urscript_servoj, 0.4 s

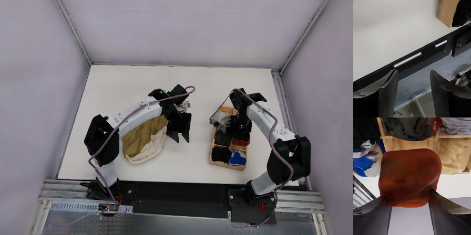R joints 16 90 71 -73 0 -63, 247 -267 121, -3 -1 -100, 98 -19 -2, 45. L joints -42 104 88 -60 23 -36, 213 -2 144, -8 -43 -90, -13 -89 44, 40. Camera -168 7 973, 50 3 -87, 5 -100 0
servoj([0.2742, 1.5758, 1.2390, -1.2660, -0.0018, -1.0983]) # right
rq_move(124) # right
servoj([-0.7389, 1.8174, 1.5416, -1.0453, 0.3942, -0.6337]) # left
rq_move(137) # left

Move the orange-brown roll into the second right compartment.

servoj([0.2786, 1.5479, 1.1834, -1.2213, -0.0016, -1.0937]) # right
rq_move(255) # right
